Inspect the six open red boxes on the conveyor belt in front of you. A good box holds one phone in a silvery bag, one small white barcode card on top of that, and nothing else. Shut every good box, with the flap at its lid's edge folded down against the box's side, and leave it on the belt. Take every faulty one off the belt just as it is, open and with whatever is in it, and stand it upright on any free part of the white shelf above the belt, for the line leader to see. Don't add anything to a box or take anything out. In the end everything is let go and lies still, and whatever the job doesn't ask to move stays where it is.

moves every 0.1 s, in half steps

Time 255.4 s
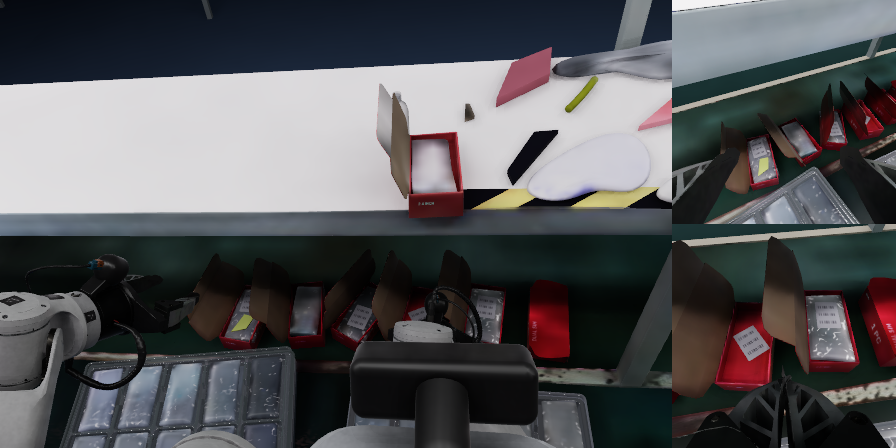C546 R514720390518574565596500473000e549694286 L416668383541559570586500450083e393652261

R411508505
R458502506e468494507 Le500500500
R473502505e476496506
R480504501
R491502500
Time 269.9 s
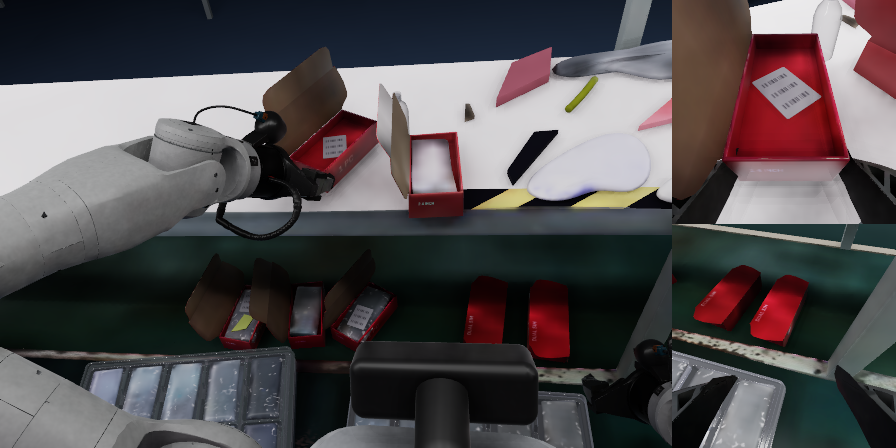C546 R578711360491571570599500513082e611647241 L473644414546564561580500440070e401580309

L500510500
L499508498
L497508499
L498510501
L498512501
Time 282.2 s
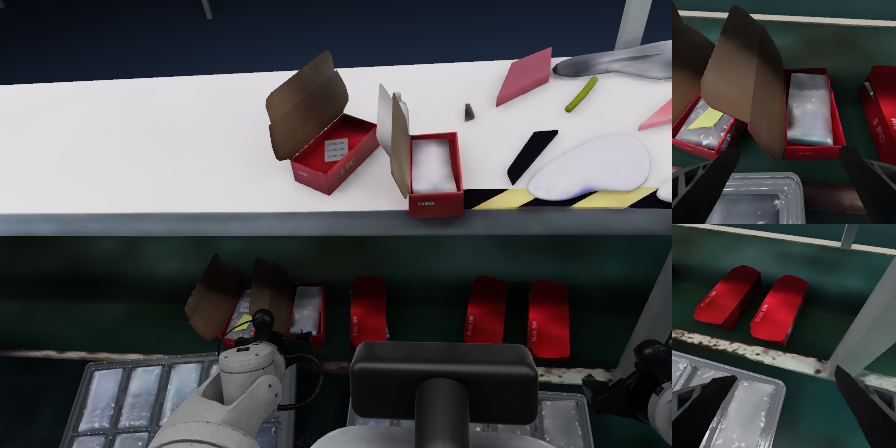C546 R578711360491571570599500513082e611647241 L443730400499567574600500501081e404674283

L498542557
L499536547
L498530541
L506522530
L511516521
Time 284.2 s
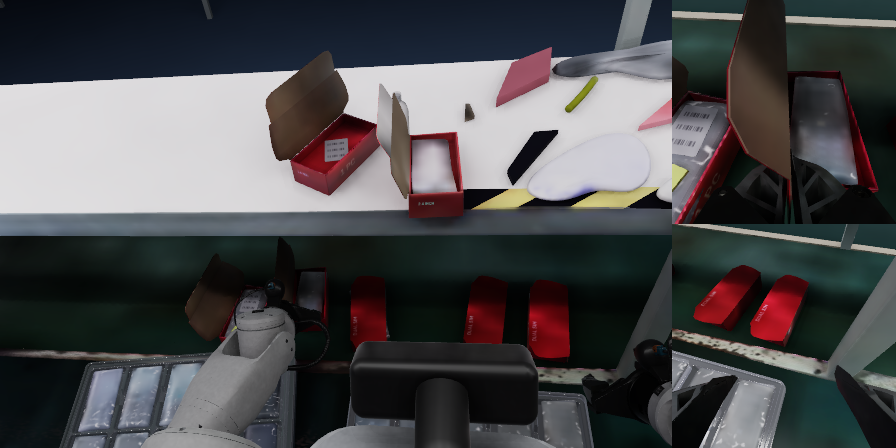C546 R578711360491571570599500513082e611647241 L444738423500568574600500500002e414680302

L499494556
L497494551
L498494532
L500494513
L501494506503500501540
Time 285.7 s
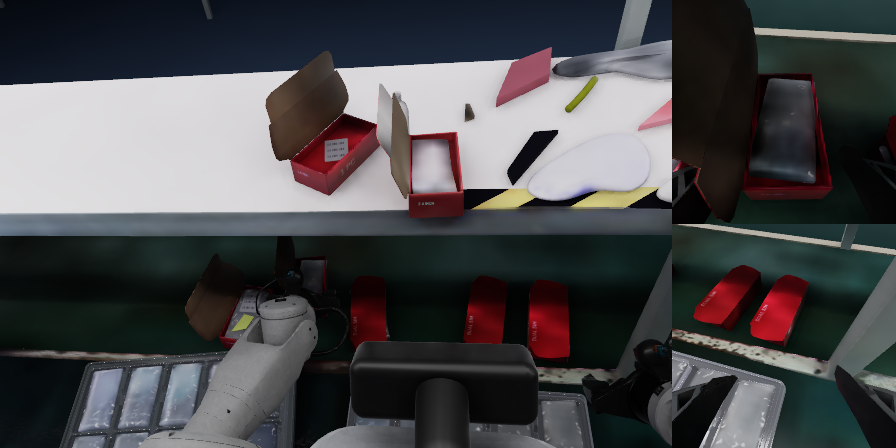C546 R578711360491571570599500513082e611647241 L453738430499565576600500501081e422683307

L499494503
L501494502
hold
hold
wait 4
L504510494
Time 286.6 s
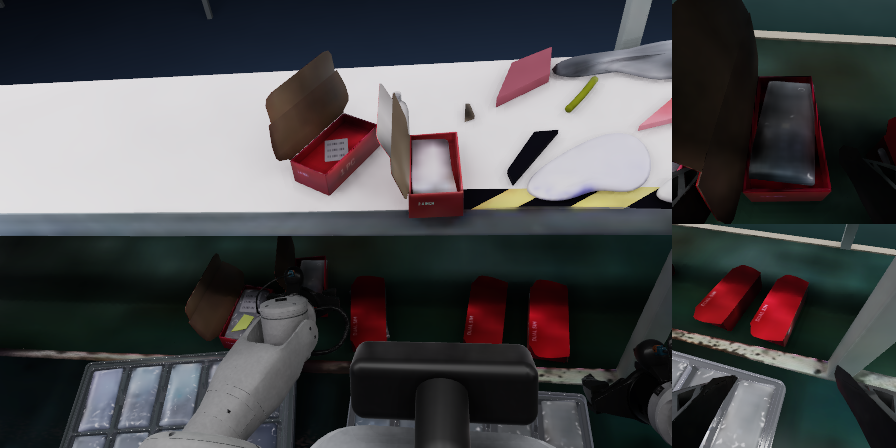C546 R578711360491571570599500513082e611647241 L453738430499564577600500501081e422683307

L506520490
L507534492
L501540497
L500540500
L499536503
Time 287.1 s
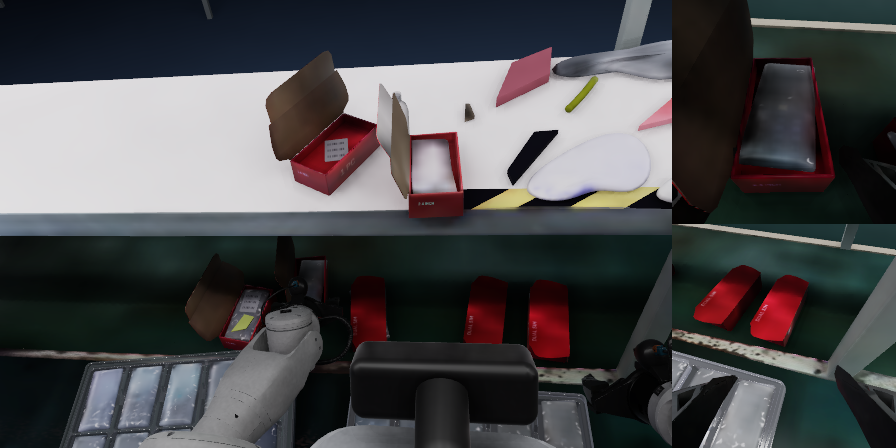C546 R578711360491571570599500513082e611647241 L453745429499564577600500501081e423684307

L501536502
L501534502
L500520500499502498470
L500508500500502500470
L498504501500500500482
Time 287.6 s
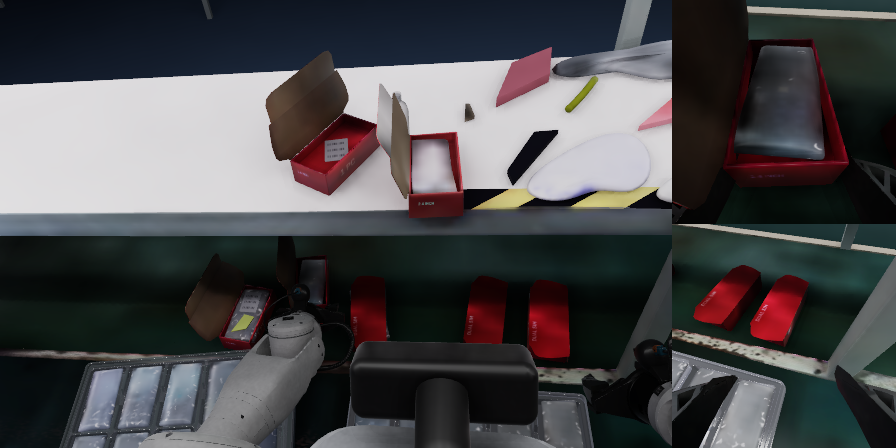C546 R578711360491571570599500513082e611647241 L454750429500564577600500500070e425684308

L497504499498500501482
L497502499498500501482
hold
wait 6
L499482498
L498462496
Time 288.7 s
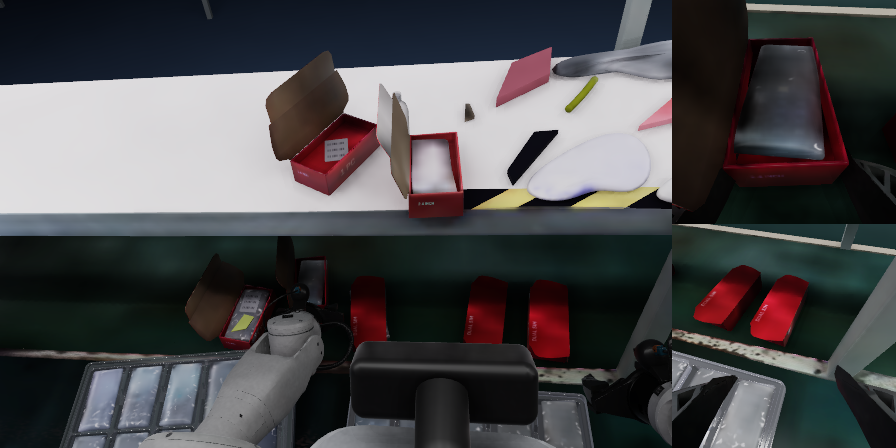C546 R578711360491571570599500513082e611647241 L453749429499565576600501500070e423684307

L503438492504504498490
L505424488505508497490
L502412461504522498490
L501402439503534501490
L478412430503546501490
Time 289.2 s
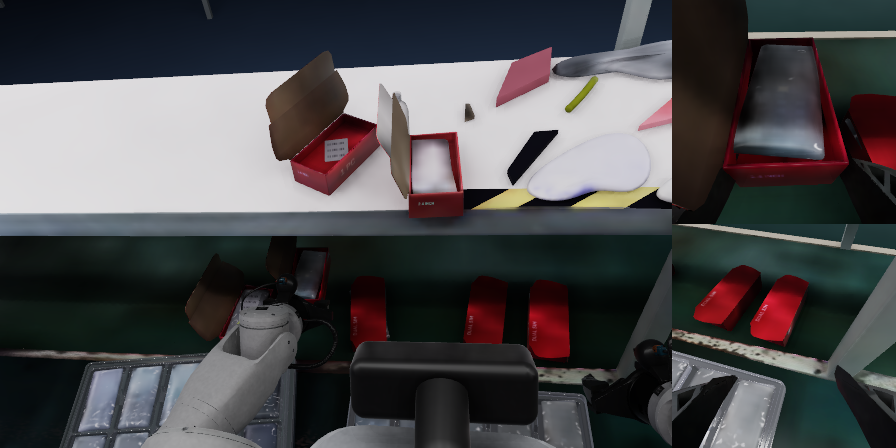C546 R578711360491571570599500513082e611647241 L454730419515565574598499481070e409676300

L464428429504554500490e384394449
L440450434504556504490e397380460
L439466437502558504490
L432478440500556504490
L427482445501556506490
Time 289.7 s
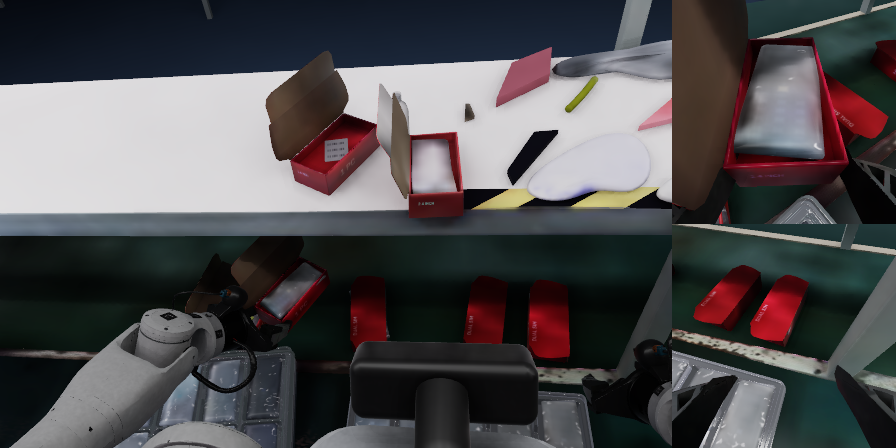C546 R578711360491571570599500513082e611647241 L441719402552563558575498434070e388649293

L429482444501556506490
L428480447500556504490
L432474449501556502490
L434466455503554501490
L442436456504550500490
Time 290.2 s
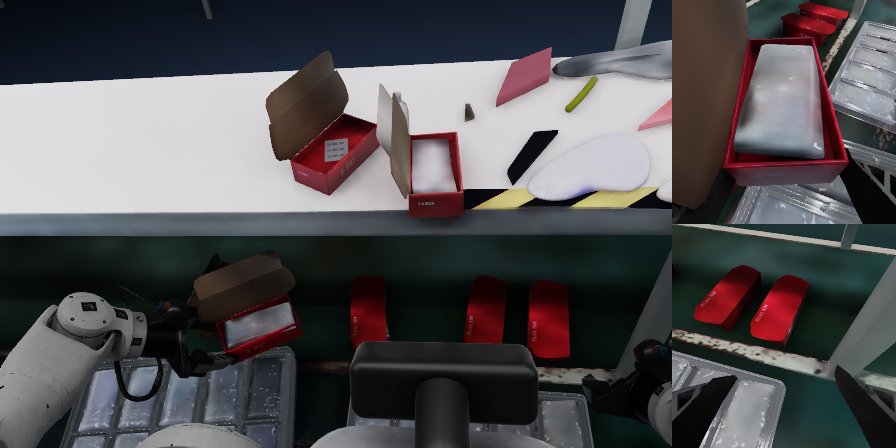C546 R578711360491571570599500513082e611647241 L425713386573565524532499405070e385638297

L448410455504548498490
L464382469503528501490
L487364487504508500490
L502362481502502504490
L504378473495496507490
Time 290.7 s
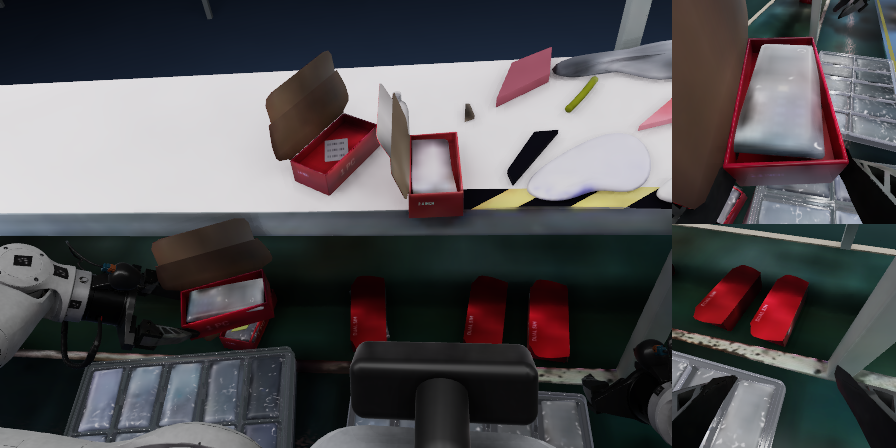C546 R578711360491571570599500513082e611647241 L420681380577562515519501402070e385611299

L502378472493492508490e540342482
L510364484500492504490
L512360485502492504490
L515358486503492501490
L501364506503484501490
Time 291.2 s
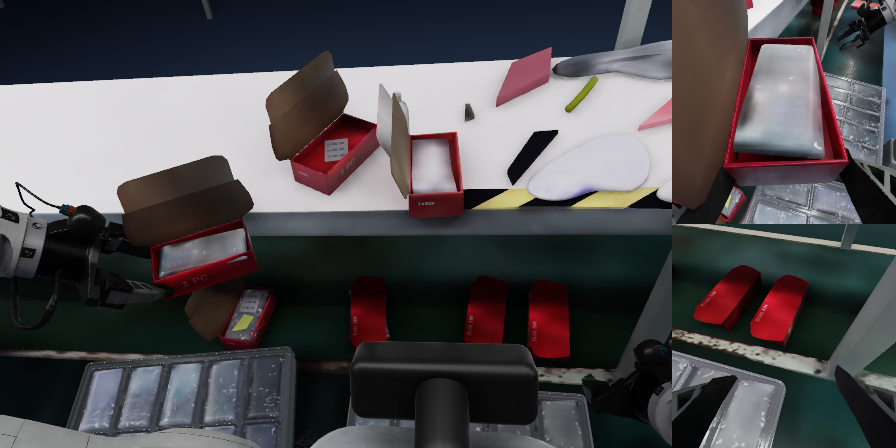C546 R578711360491571570599500513082e611647241 L421648377574564522529499404070e394583291

L488370524503474501490
L462418566503460501490
L442462601503450501490
L476500616500450500490
L519512621500452500490e501504533
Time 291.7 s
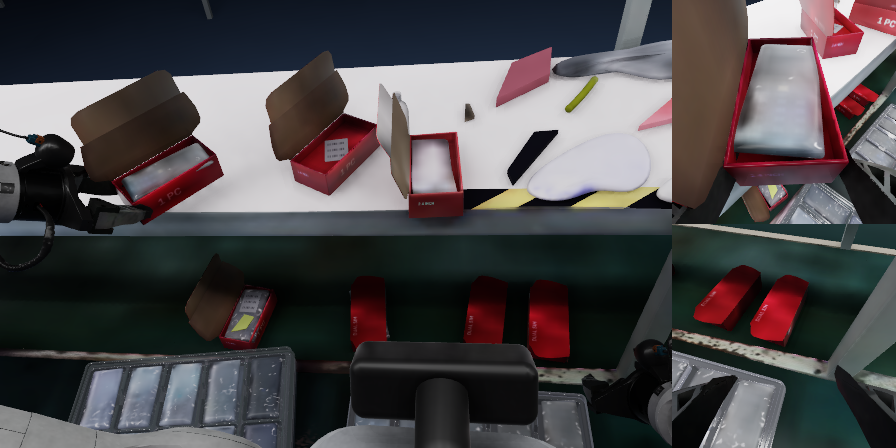C546 R578711360491571570599500513082e611647241 L412634400557564552567501426070e399577292

L571518601497466499490e503502532
L602516585499478498490
L591526559499488498490
L567536540498492501490
L539546520
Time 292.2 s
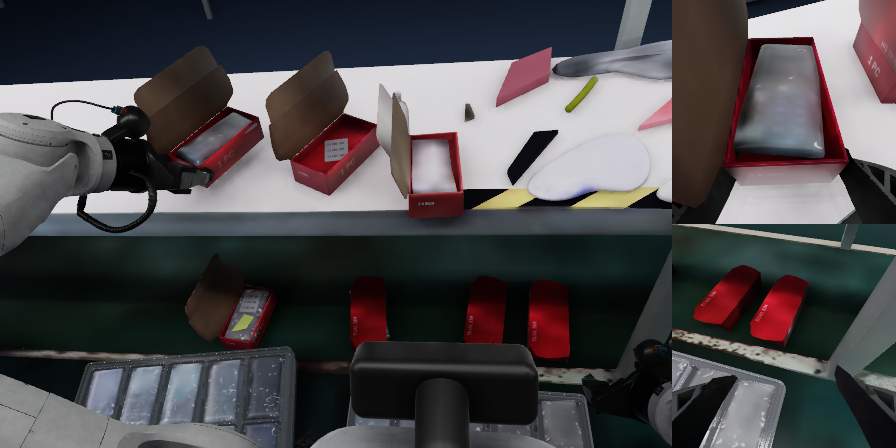C546 R578711360491571570599500513082e611647241 L428639418545564562580501440070e400577300

L527546504
L513530500e487518505
L510512497e488514499
L509500500
L508498498
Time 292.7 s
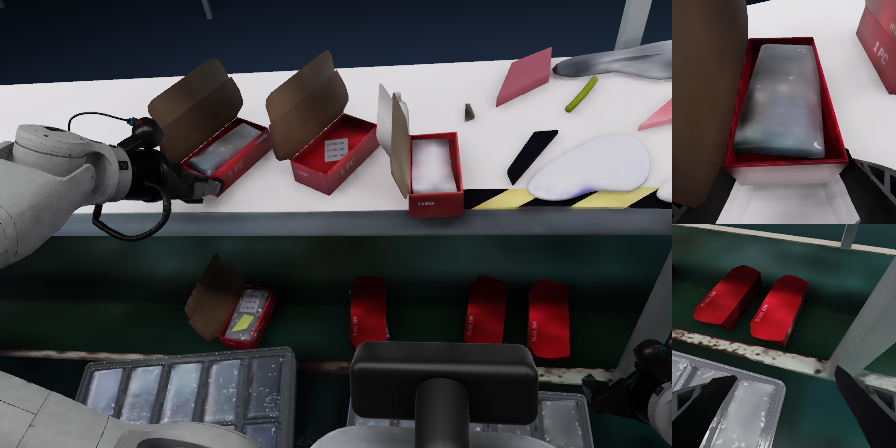C546 R578711360491571570599500513082e611647241 L430644419545565561580500440070e399579302

L508498498
L506498499
L506498499
L504500500
hold
hold
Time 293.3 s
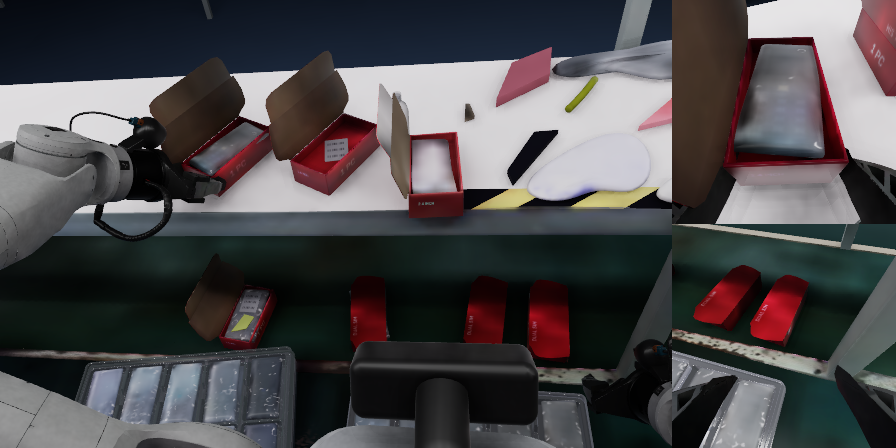C546 R578711360491571570599500513082e611647241 L430644419546565561580500440070e399579302

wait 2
L500504500
L500508500
L500510500
L499508498
L497508499
L498510501
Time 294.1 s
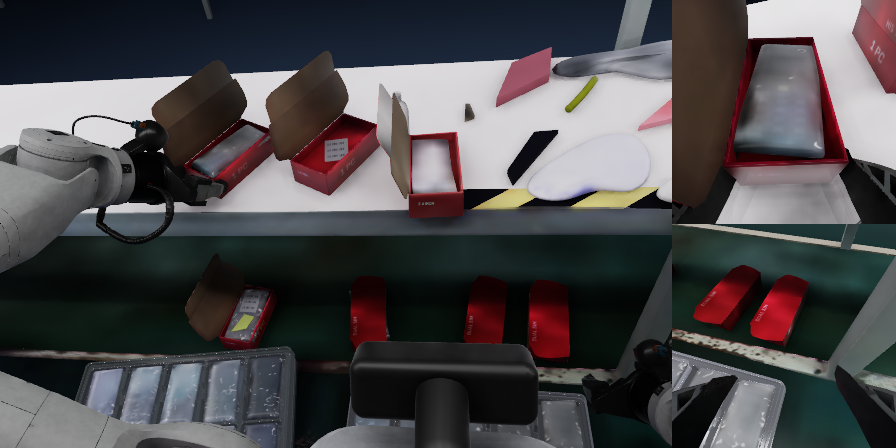C546 R578711360491571570599500513082e611647241 L431645419547564561579500439070e399580302

L497514499
L497514499
L500500500500500500490
hold
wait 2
L500502500500500500514
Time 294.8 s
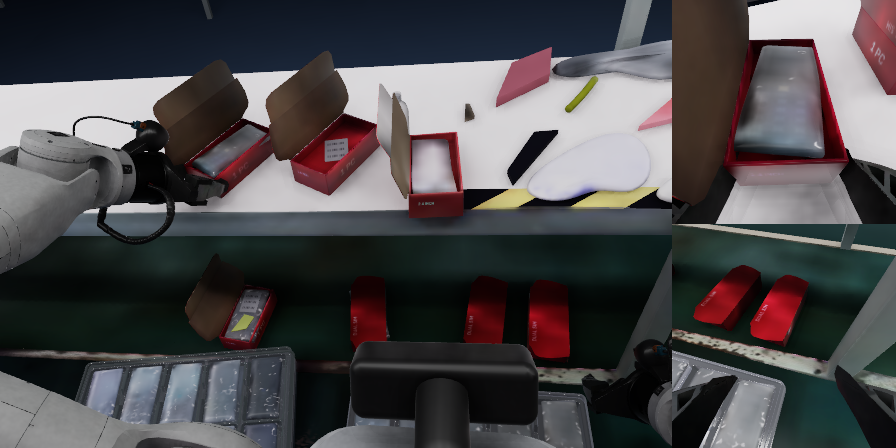C546 R578711360491571570599500513082e611647241 L431645419547564561579501439071e398580302

L500502500500500500513
L500502500500500500510
hold
hold
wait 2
L489488488
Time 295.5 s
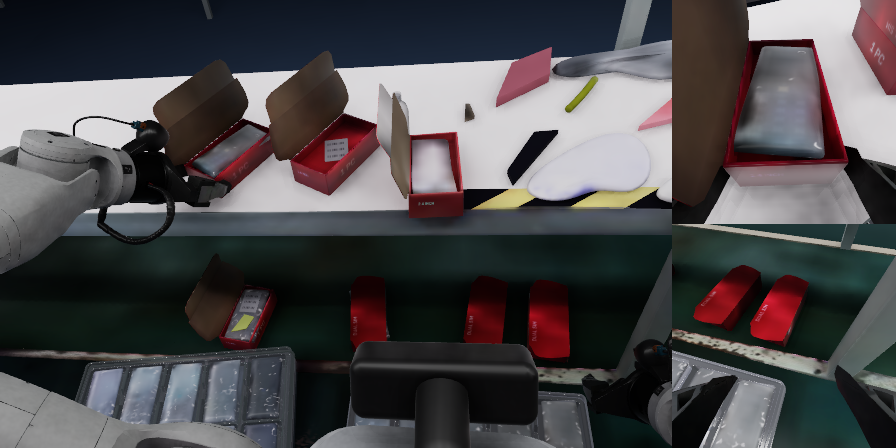C546 R578711360491571570599500513082e611647241 L431645419547564561579500439081e398580301

L480476474
L469456457
L464446447502498499500
L463450427509488495500
L465462408512480494500
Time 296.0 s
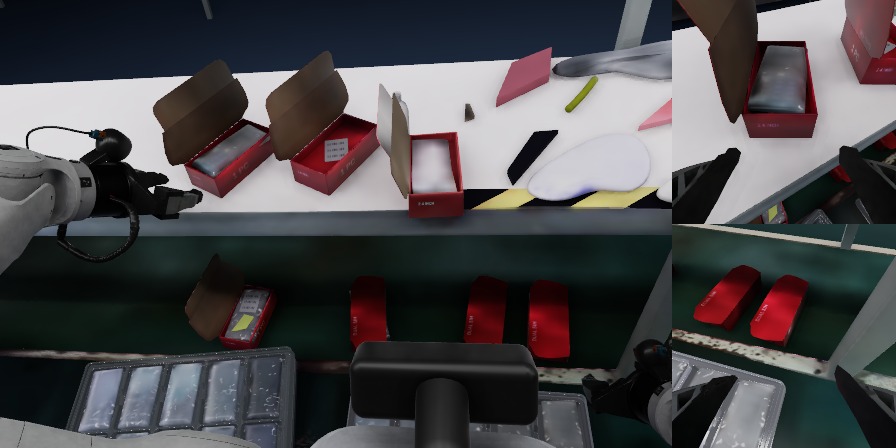C546 R578711360491571570599500513082e611647241 L423637404545561565582500443081e398578286

L466500403515478490500
L460534408518476491500e512516382
L465584439508484494500e493528443
L469606475503492496500
L474624493
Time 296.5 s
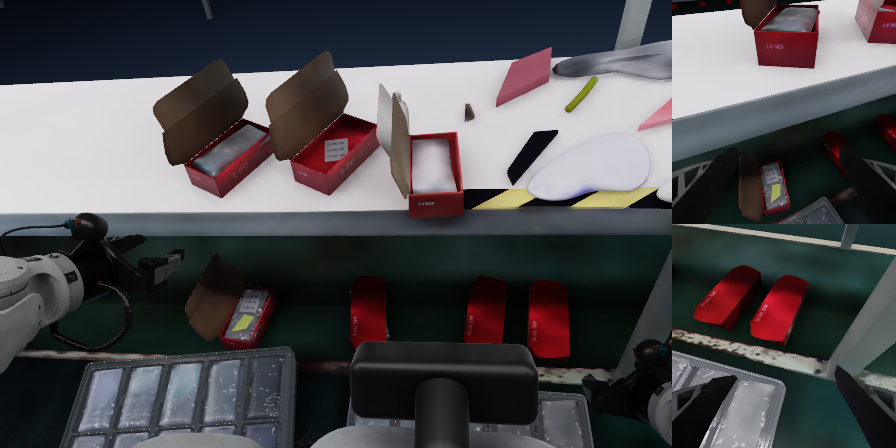C546 R578711360491571570599500513082e611647241 L414654390538553576589501454081e397582270

L476632497
L471632504496498500500
L470634506494496501500
L471632508491492500500
L471634510489490501500
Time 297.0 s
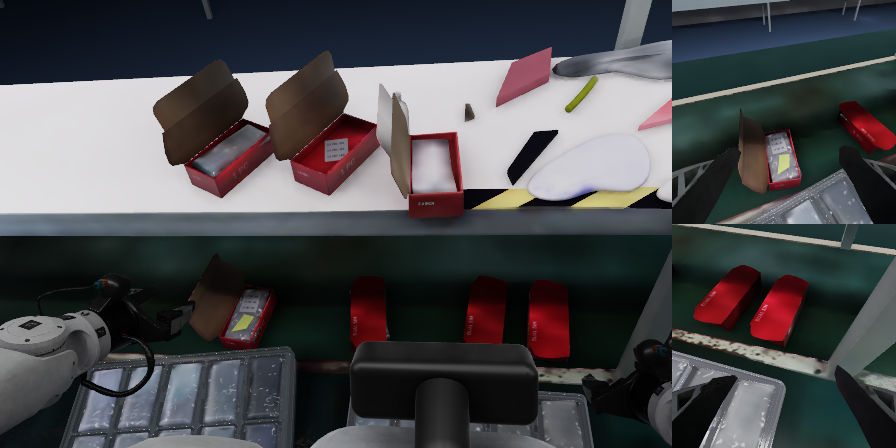C546 R578711360491571570599500513082e611647241 L407686392535556575591500458081e387596283

L473632514488488504500
L472632516487486505500
L475622517486486503500
L478614518486486503500
L483584515490490503500
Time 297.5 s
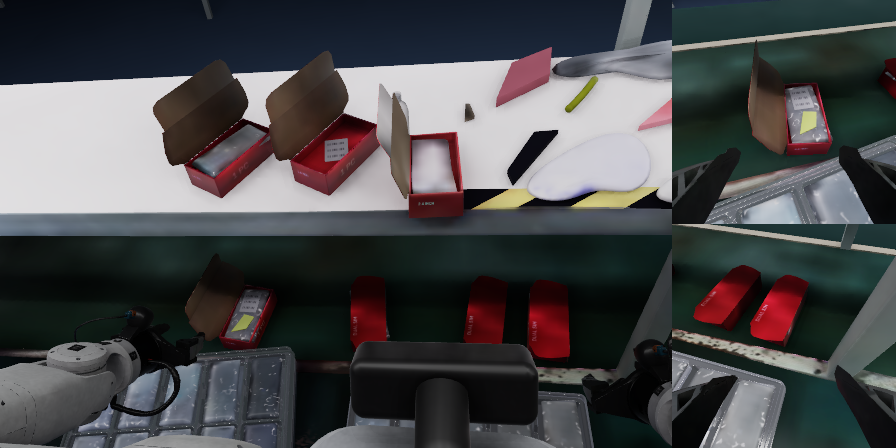C546 R578711360491571570599500513082e611647241 L401716396524565572595500468081e383615293

L489560510495492503500
L490528507
L496510502
L494500501
L494500501
L494500501
L494500501
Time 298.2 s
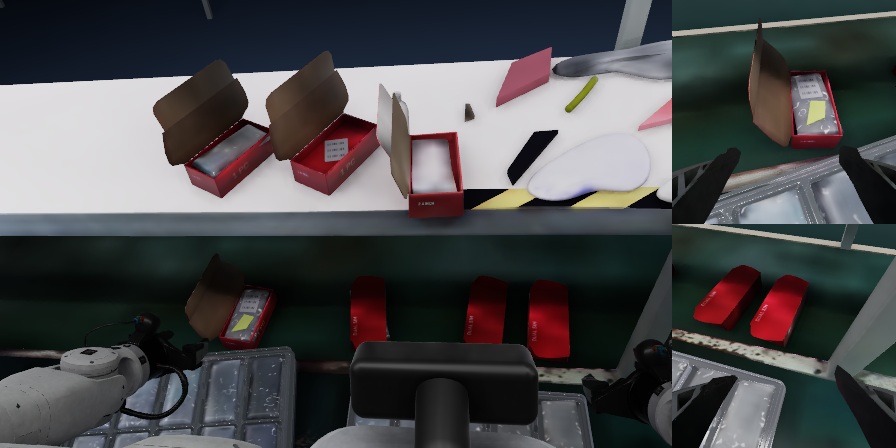C546 R578711360491571570599500513082e611647241 L400722397522567571596500471081e383620296

L496500500
hold
hold
L502512513
L506524526
L517536543
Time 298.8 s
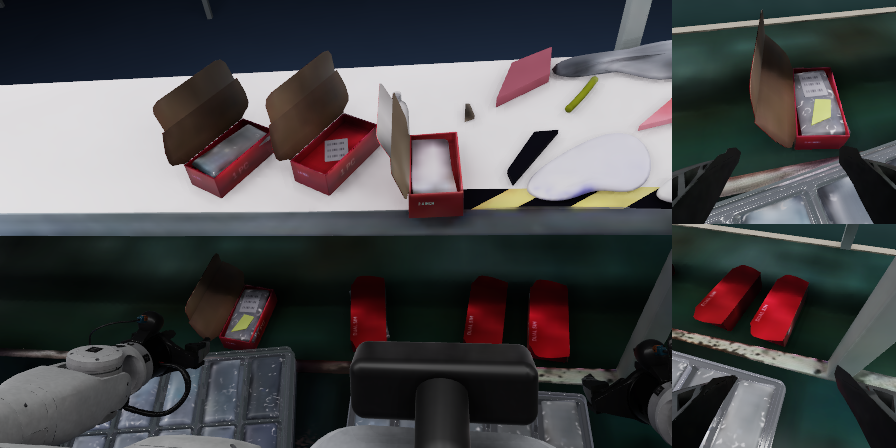C546 R578711360491571570599500513082e611647241 L400726400521568571596501471081e383625297

L519542555501502497500
L523544558
L523540554
L523534545
L518528540
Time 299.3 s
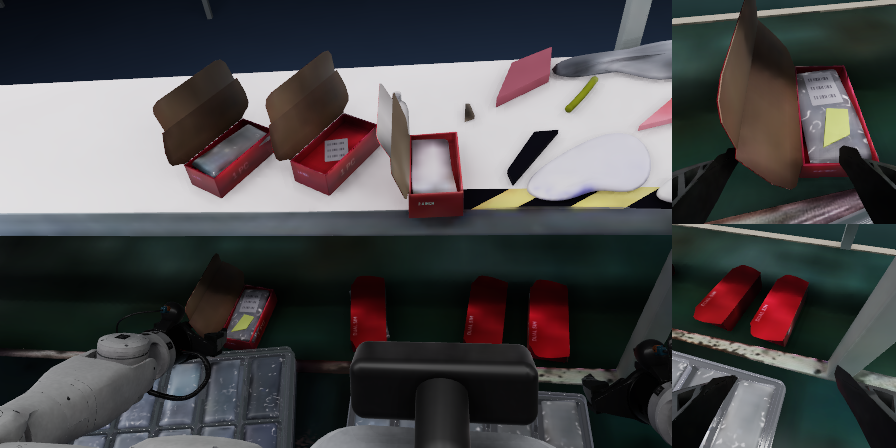C546 R578711360491571570599500513082e611647241 L404736412522567571596500471081e387640304

L529518526
L542512512
L533504503500502500460
L518500500499502498460
L505498502500500500460
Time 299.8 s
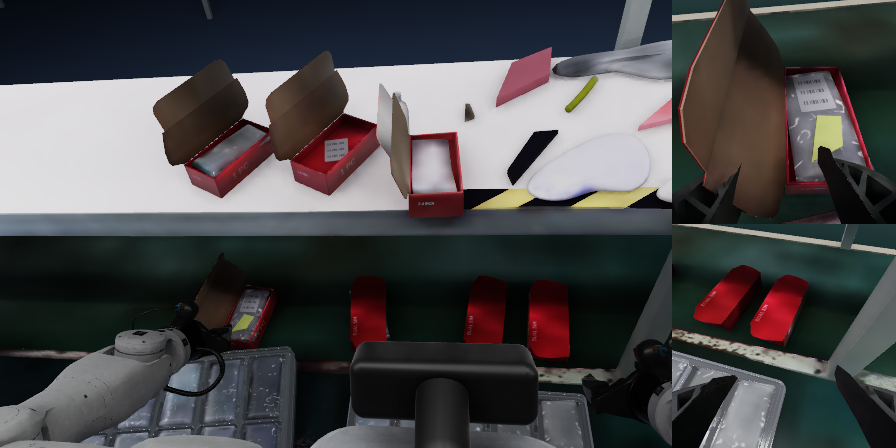C546 R578711360491571570599500513082e611647241 L408739414521567571596500471042e388644306

L505498502500500500460
L507498501501502497464
L509498500501502497480
hold
hold
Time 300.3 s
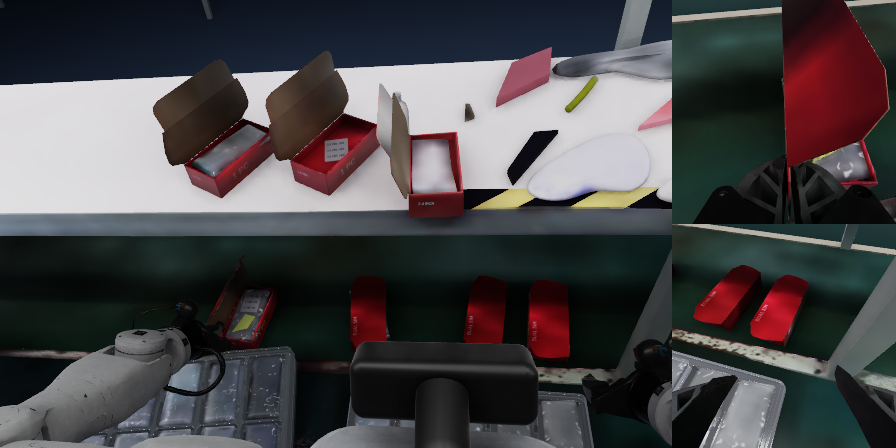C546 R578711360491571570599500513082e611647241 L409738414522567571596500470002e389644307

hold
L508498516
L512496532
L517494547
L517494556
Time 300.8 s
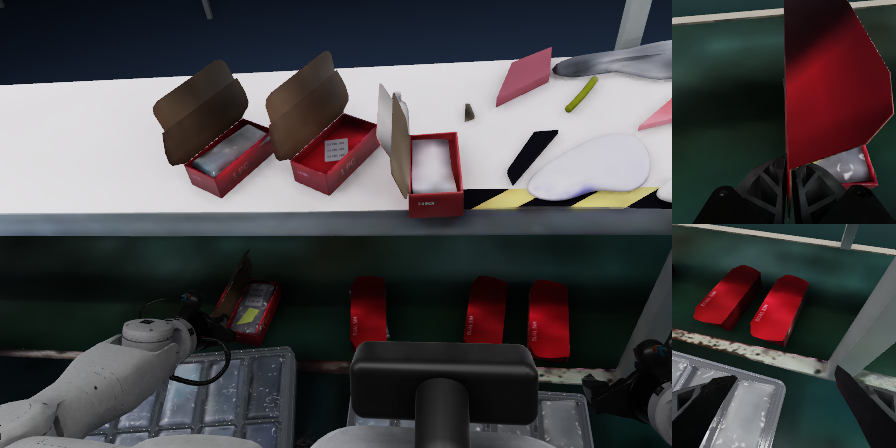C546 R578711360491571570599500513082e611647241 L411739420522568570595500470002e391647310

L517494561e528540528
L517494561e531540529
L516498553
L515496548
L509494531
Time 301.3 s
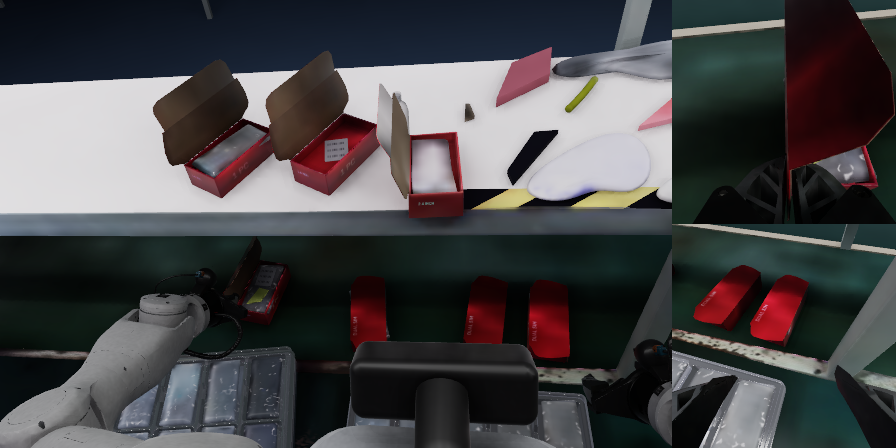C546 R578711360491571570599500513082e611647241 L415738432522567570595500470002e397654316

L503494514
L496498502500500500540
L496500502500500500540
L501500497501500502540
L508500494503500501540
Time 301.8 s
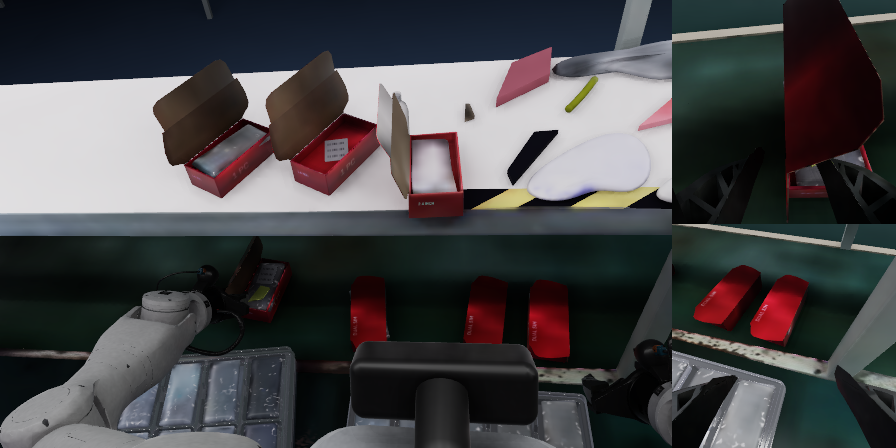C546 R578711360491571570599500513082e611647241 L416738433522567571595500470053e398655317

L523500488504500498537
L529502483504500498522
L531502482502500499507
L527502482502500499500
L515500490
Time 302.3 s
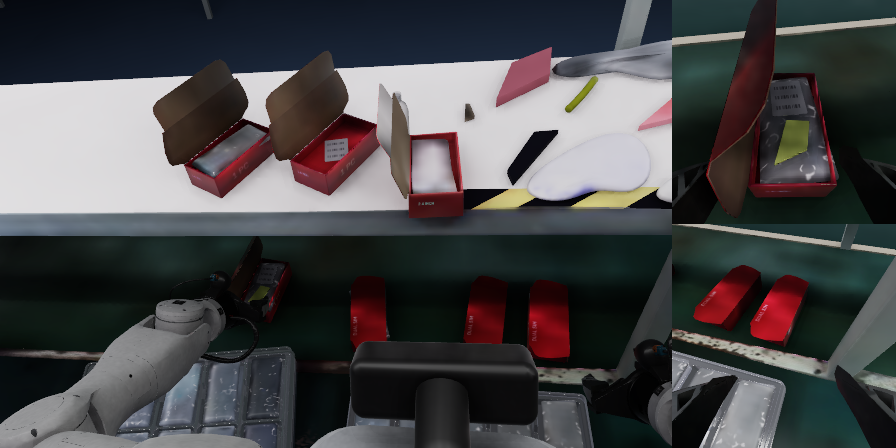C546 R578711360491571570599500513082e611647241 L423738430523565573595500470081e396655315

L504502494
hold
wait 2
L504510498
L507520496501502502500
L507532496
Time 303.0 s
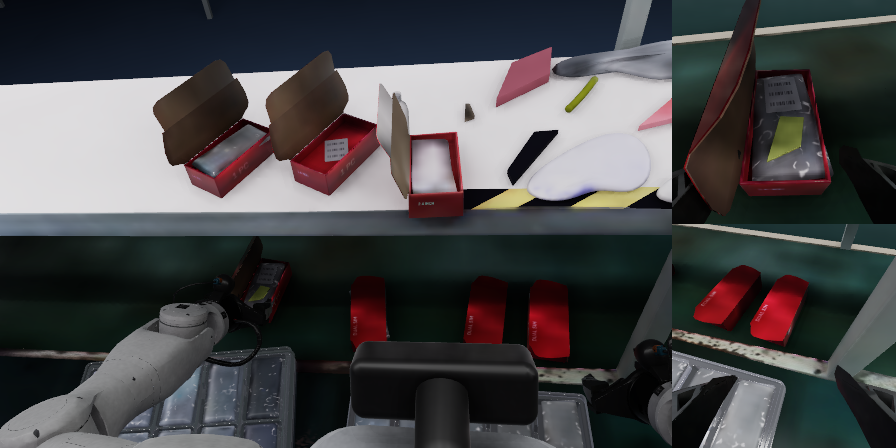C546 R578711360491571570599500513082e611647241 L424740430523564573595501470081e397656315

L502536499
L502536499
L503536501
L503534501
L501532502
